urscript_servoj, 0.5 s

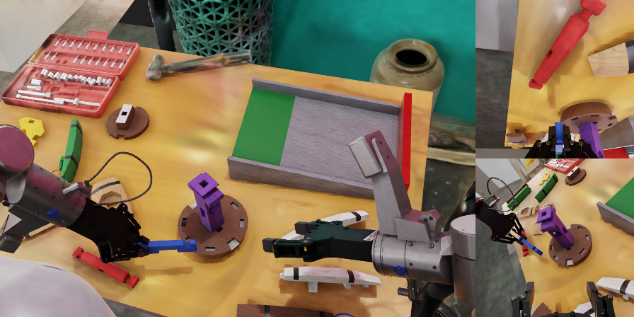R joints -13 42 0 -102 31 37 59, 342 -164 127, 24 85 -47, 71 -49 -51, 70. L joints -88 44 127 -111 114 -25 5, 322 59 72, 12 -48 -87, 98 21 2, 10. Camera 12 -202 725, 60 17 -78, 19 -98 -8
servoj([-0.2282, 0.7278, 0.0031, -1.7815, 0.5371, 0.6391, 1.0270]) # right
rq_move(0) # right
servoj([-1.5417, 0.7722, 2.2108, -1.9331, 1.9918, -0.4343, 0.0951]) # left
rq_move(220) # left

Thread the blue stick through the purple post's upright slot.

servoj([-1.2685, 0.7968, 2.0107, -2.1609, 1.4312, -0.3728, -0.7930]) # left
rq_move(255) # left
